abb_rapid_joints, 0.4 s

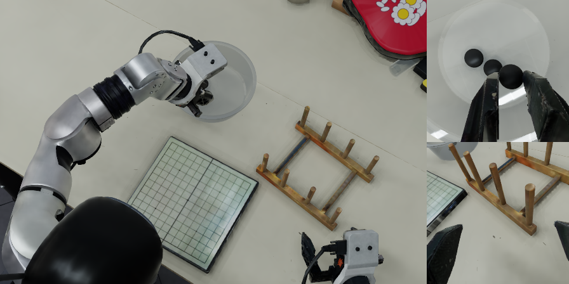R joints -6 -47 -12 -17 36 45 45, 296 -185 83, 61 64 -47, 64 -74 -18, 83. L joints -76 40 -49 40 -67 64 -3, 420 138 52, 47 -21 -86, -38 -92 2, 21. Camera -19 -158 1076, 33 21 -92, 53 -85 0
T_ROB_R: MoveAbsJ [-5.8,-46.7,-11.8,-16.6,36.4,45.3,44.8], vmax, fine, tool0;
T_ROB_R: g_MoveTo 82.6;
T_ROB_L: MoveAbsJ [-76.1,39.7,-49.2,39.7,-66.7,64.0,-2.8], vmax, fine, tool0;
T_ROB_L: g_MoveTo 21.1;

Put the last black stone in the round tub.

T_ROB_L: MoveAbsJ [-76.7,35.5,-52.2,49.0,-61.8,56.6,-7.9], vmax, fine, tool0;
T_ROB_L: g_MoveTo 5.6;
